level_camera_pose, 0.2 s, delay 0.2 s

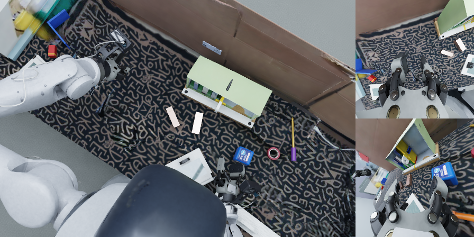R 177 1168 51, 13 14 98, 72 66 -19, 79. L -168 1055 358, 45 79 42, 68 0 -74, 28. Camera 1272, 0 99 17, 100 0 0
R544792263513514598572566481079 L458764339545579542568500426028

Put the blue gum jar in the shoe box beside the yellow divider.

R546797255523520595586542470084 L458764339545579542568500426029
